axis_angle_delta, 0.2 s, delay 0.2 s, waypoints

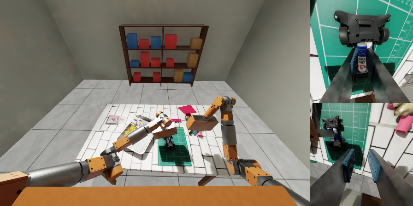R 447 -254 140, 1 20 -98, 10 -97 -20, 24. L 472 -95 31, 4 -23 -97, 15 -96 23, 13. Base. Camera 58 0 753, 75 0 -66, 0 -100 0

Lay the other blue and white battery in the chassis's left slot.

right position: 0.0 0.0 0.0; gripper: 2.2
left position: -0.3 -0.3 -0.1; rotation: 0.02 -0.45 -0.89 0.2; gripper: 2.2
base: 0.0 0.0 0.0
